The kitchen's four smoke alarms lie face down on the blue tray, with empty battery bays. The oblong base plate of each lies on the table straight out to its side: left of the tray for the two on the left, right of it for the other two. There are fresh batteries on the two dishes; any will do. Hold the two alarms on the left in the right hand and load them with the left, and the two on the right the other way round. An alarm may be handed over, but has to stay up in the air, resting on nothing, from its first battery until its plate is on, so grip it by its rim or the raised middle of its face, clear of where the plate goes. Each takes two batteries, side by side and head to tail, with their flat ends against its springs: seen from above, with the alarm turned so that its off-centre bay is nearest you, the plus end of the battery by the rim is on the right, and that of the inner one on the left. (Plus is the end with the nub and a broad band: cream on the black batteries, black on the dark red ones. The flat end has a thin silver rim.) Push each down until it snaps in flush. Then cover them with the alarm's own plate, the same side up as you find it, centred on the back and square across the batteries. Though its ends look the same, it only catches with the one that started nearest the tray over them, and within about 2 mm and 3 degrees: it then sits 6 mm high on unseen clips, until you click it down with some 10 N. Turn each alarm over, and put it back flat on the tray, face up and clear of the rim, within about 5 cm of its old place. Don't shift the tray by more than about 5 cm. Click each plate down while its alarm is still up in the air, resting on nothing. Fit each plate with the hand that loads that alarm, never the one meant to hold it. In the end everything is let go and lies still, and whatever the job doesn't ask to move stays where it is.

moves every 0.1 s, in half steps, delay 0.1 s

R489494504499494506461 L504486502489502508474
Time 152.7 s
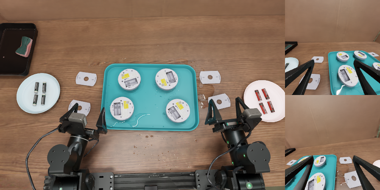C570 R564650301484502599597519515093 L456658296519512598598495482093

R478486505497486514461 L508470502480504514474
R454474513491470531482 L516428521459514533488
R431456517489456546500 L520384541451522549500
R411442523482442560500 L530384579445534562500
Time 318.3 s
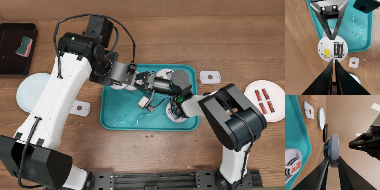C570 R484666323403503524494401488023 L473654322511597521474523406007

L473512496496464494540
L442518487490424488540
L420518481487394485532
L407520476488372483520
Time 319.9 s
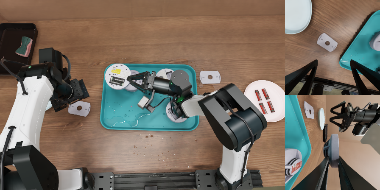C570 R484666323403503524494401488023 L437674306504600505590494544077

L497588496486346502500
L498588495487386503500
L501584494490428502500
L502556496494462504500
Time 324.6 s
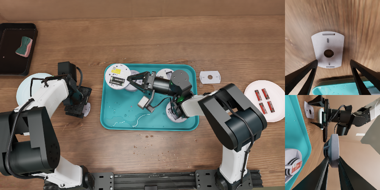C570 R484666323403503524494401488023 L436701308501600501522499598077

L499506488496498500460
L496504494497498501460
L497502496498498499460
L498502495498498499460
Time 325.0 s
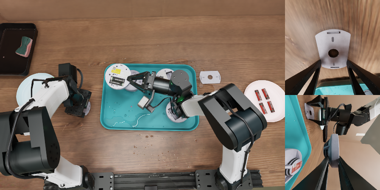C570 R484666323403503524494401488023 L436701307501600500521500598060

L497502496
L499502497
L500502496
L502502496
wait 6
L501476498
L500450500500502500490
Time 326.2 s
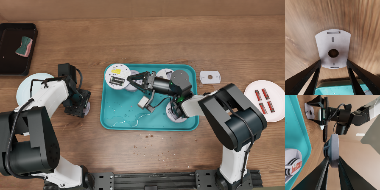C570 R484666323403503524494401488023 L435701307501600500520500598060

L499398511504536500490
L498346541518572500490
L498314568534610499490
L503312566538636499490
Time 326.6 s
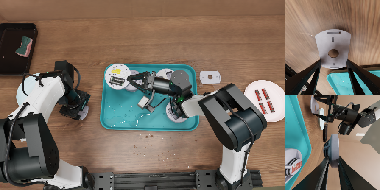C570 R484666323403503524494401488023 L436690302502600491537508593060

L529334554535650502490
L554348553531658504490
L600378565530652506490
L635402575528646507490
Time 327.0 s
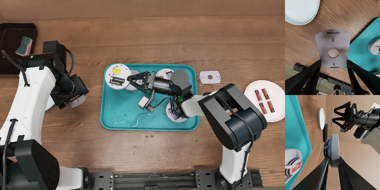C570 R484666323403503524494401488023 L441668308501600499587500549060

L660430570526628506490
L669452563522614506490
L629474546518576504490
L584482537515544501490
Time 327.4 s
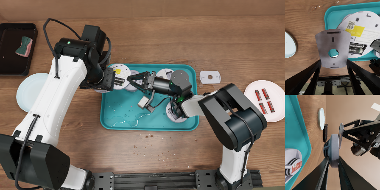C570 R484666323403503524494401488023 L467661315502600506599499485060

L543484530513520500490
L528482529513512500490
L523478525513510500490
R499496502 L521474521514508498490
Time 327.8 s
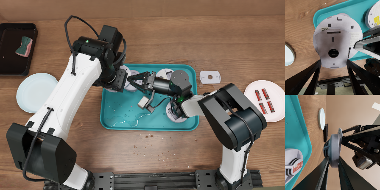C570 R484667323403503524494401489023 L473663317501600506597500475060

R499494502 L519474520513508497490
R499494502 L517474520513508497490
R499494502 L518474518513508497490
R499494502 L518472518513508497490
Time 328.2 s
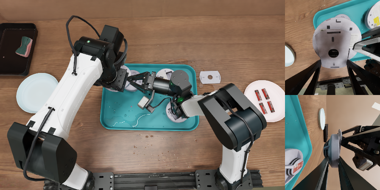C570 R484667323403503524494401489023 L473663317501600507597501474060

R500494500 L516474517511506496490
R500496500 L513476513509504495490
R498496499 L506486505
R498496499 L502494501
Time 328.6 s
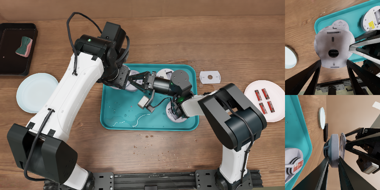C570 R485667324403503525494401489023 L475661319501599511596502472060

R498496499 L503496499
R498496499 L503496499
R498496499
hold
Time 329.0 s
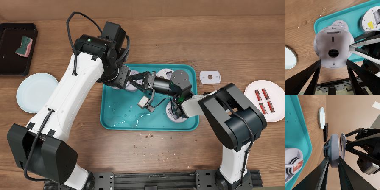C570 R485667324403503525494401489023 L475661320502599511596501472060

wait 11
L500498504
L502498510
L501500507
L499506502
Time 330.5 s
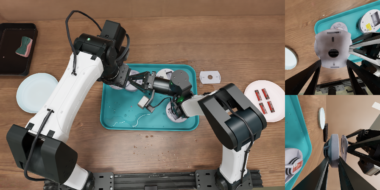C570 R484667324403503525494401489023 L476659321503599513596501472060

L498510499
L498512499
L498512499
L498512499
L498510499
L498510499
L498510499
L500510500
L500508500
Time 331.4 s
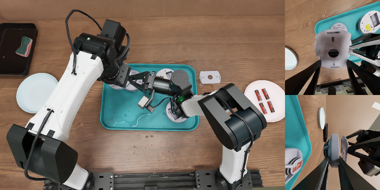C570 R484667324403503525494401488023 L476659321503599513596501472060

L498504499
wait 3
L499502497
L499504497501500503490
L498504495
L498504495
L498504495
L498504495
L498504495
L498504495
L496504494
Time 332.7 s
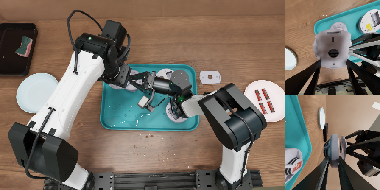C570 R484667324403503525494401488023 L476660321502599512596501471060

L497502496
hold
hold
hold
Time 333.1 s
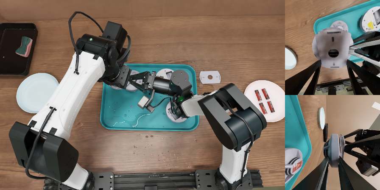C570 R484667324403503525494401488023 L476661320502599511596502471060

hold
L500496500
L500496500
L500496500
L500496500
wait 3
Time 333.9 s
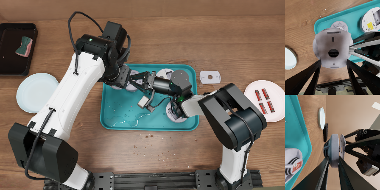C570 R484667324403503525494401488023 L476661320502599512596502472060

hold
L500504500498500499490
L497508501496498498490
L499510502
L499512502
L499512502
L498512499
L498512499
L498510499
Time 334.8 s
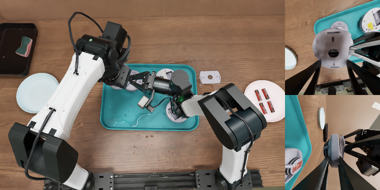C570 R484667324403503525494401488023 L476661320502599512596502472060

L500508500
L502508501
L502508501
L502508501
L502508501
L500506500
L500506500
L500504500
L500504500
L500504500
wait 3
L499496502501502498490
L498490504505502498490
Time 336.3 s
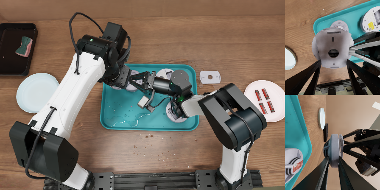C570 R484667324403503525494401489023 L476662320502599511596501472060

L499490502
L497490501
L498494499503502499490
L498498499500502500490
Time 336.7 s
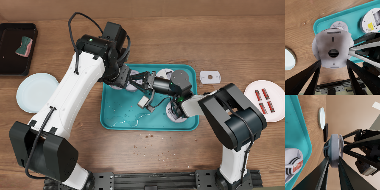C570 R484667324403503525494401489023 L476662321502599512596501472060

L498500499
L500502500
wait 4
L497506501499502502490
L496508503498502504490
L496520500493502505490
L495532497490502506490
L494548495485502508490
R501494498 L494560490480502508490
R500492500 L494552490483500507490
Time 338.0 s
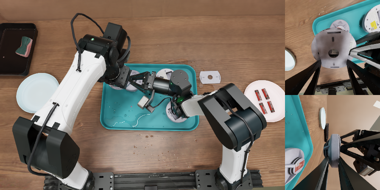C570 R485668324403505525493401490023 L476665321502600509596501471060

R498486499 L492544489485500508490
R496480498505498503490 L491536491488500507490
R496480498505498503490 L491536491489500508490
R496480498505498503490 L491536491489500508490
R498480499505498503490 L490536488489500508490
R496480498505498503490 L496504494497500505490
R498482499 L501474498508500502490
R496482498 L501468498511500501490
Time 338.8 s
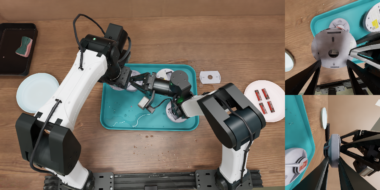C570 R485670324404506526492401491023 L476666321502600507596500471060

R496484498 L499464497513500502490
R498492499 L498472499508498502490
L496482498505498503490
R498506499 L498488499
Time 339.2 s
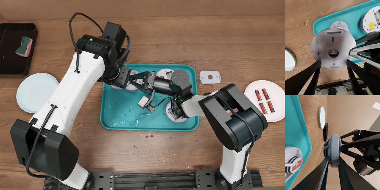C570 R485667324403503526493401487023 L476663321503599511596501471060

R498506499 L498488499
R498506499 L498488499
R500506500 L498488499
R501504498 L498488499
R501506498 L498488499
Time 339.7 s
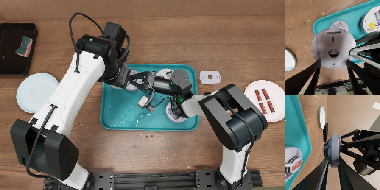C570 R484667324403503525493401487023 L476663321502599511596501471060

R501506498 L499488497504500502514
R501504498 L501488498504500502512
R501504498 L501488498504500502510
R502510501 L498488499
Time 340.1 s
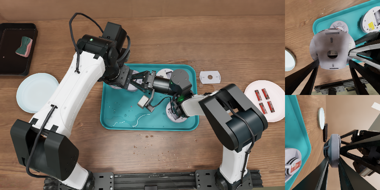C570 R484666324403503524494401488023 L476663321503599511596501471071

R502510501 L497488501
R502508501 L498488499
R502508501 L497468496
R502508501 L497450492
R504508502 L497434501503462495500
R505516509498506499490 L500426513504424487500
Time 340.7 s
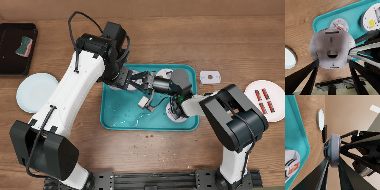C570 R484665323403502522495401488023 L475662319502600508596501471071

R505526509478508500490 L504440524505388480500
R505530507461506503490 L505462527502368479500
R504532504423504511490 L504482524495356478500
R504534504393504519490 L501486525492350476500
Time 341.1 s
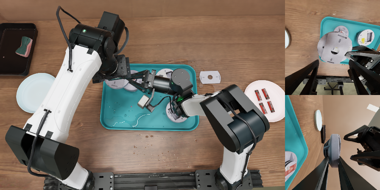C570 R484662323402500522499400493023 L476652321504599511598494521071

R504534504370504523490 L499486524492348476500
R504536504358504526490 L499484524494348475500
R504538504351504527490 L500486522495372479490
R504540504345504529490 L500486518495398482490
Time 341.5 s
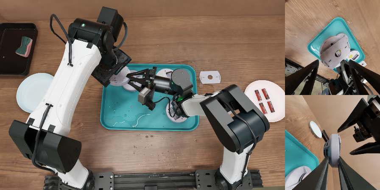C570 R484661322402499521511412546023 L475652324506599510560488579069

R504542504345504529490 L499490515497434487495
R504544504344504528490 L499490511499462493500
R505550507342504527490 L497492510500480496500
R505552507341504529490 L497492510500488496500
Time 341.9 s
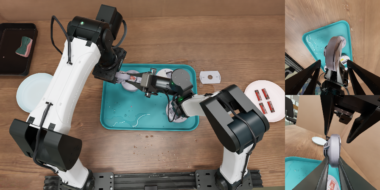C570 R484660323402498521520463591023 L475651325508599511531488594062

R505554507341504529490 L497492510501492498500
R506558505339502528490 L497492510501494498500
R506566505338502525490 L499494506
R509570509336504524490 L499496502
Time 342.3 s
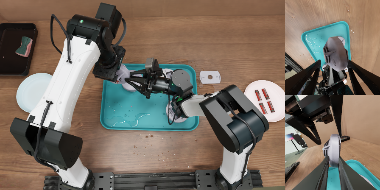C570 R483658323402495520518524595023 L475651326508599511527487595062

R510574512337506522490 L500496500
R514576516337508522490
R514576516362508517490
R514572512387508511490
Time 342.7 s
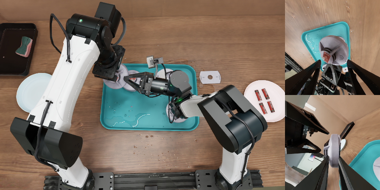C570 R482659323402495519505586550023 L474650326508599511526488596062

R513566509425508503490
R513564509452508499490
R513562509470510494490
R514562507478510491490
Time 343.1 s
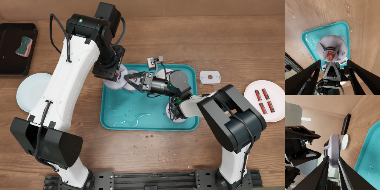C570 R482660323402495520499598520023 L474650326508599511526487596062

R514562507482510491490
R514562507484510492490
R512552508487508491490
R508532506494506495490
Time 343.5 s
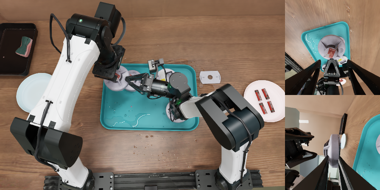C570 R483666323402499522502599513023 L474650326508599511526487596062

R504510506
R503504504
hold
hold
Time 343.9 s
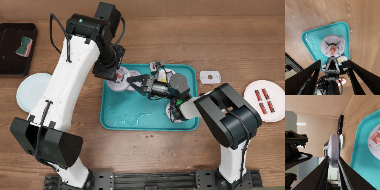C570 R484668324403501524504599511023 L474650326508599511526487596062

hold
hold
hold
hold
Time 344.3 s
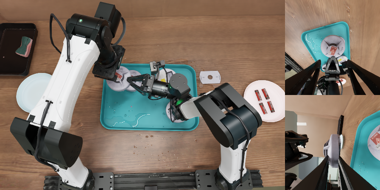C570 R484668324403501525504599512023 L474650326508599511526487596062

L501514498500502500500
L499530497499504502500
L496552494496506503500
L495562488494506504500
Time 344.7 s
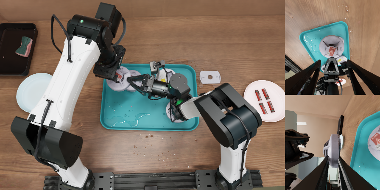C570 R484668324403501525504599512023 L475653327508599512527487595062

L493554488496506504500
L493544488
L493536488
L493530488
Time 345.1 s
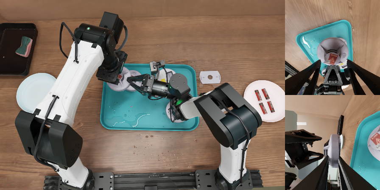C570 R484668324403501525504599512023 L475660327508599510529488595062

L495524487
L498520486
L500518487
L500512487
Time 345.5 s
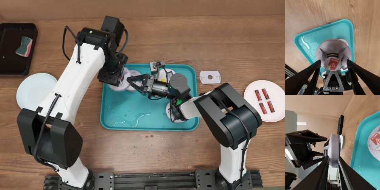C570 R484668324403501525504599512023 L475664327508599510530488595062

L501508485
L501500489499502502500
L500494496502500501500
L502494496
L502494496
L503494495502502501460
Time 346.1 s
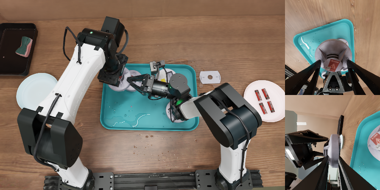C570 R484668324403501525504599512023 L475665327508599510530488595062

L503494495502502501460
L502494496502502501460
R499498497 L502494496502500501460
R499498497 L502494496503500499460
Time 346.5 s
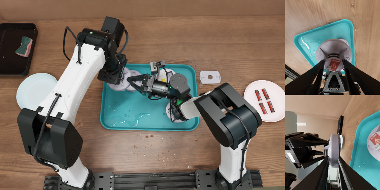C570 R484668325403501525504599512023 L475665327508599510530489595046

L499496497
L499496497
hold
hold
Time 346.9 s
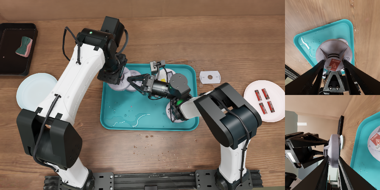C570 R484668325403500525504599512023 L475664327508599510530488595046

hold
hold
hold
hold
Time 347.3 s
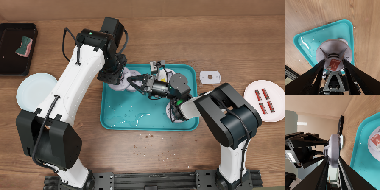C570 R484668325403500525504599513023 L475664327508599511529487595046

hold
R500500500497500501528
R500500500497500501528
R500500500497500501522
hold
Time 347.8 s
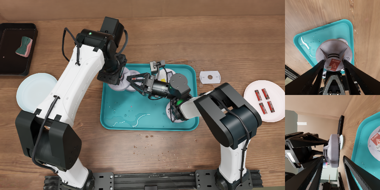C570 R484668324403500525504599513048 L475664327508599511529487595046

hold
hold
hold
R520498496
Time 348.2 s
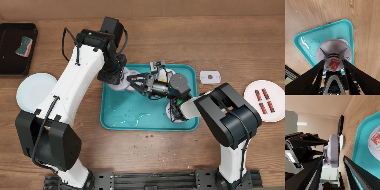C570 R484668324403500525503599512049 L475664327508599511529487595046

R539496493
R581484484
R613462482
R637436476508496502500 L503508479496502503490
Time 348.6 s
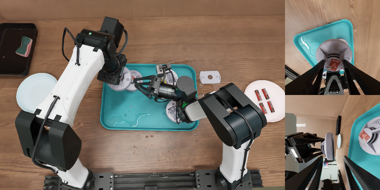C570 R493670323403503526505600508049 L475664327508599511529487595046

R643428468508494502500 L508512461494504504490
R634438481507500495500 L511526419488512510490
R620452497505506485500 L515534387487518513490
R582476525506514470500 L512568399488516512490
